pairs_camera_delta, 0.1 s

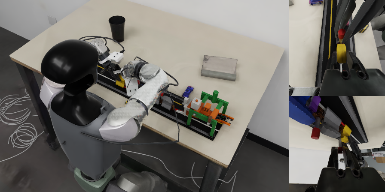R -77 -94 1229, -19 1 98, -96 22 -19, 10. L -102 -81 1264, 56 75 35, -53 65 -54, 22. Camera 923, 0 -68 -73

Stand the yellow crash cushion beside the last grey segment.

R: position x=-1 y=+2 z=+2 rotation rx=-0.1 ry=-0.2 rz=+0.0 grip=-10 | L: position x=+0 y=+0 z=+0 grip=-22
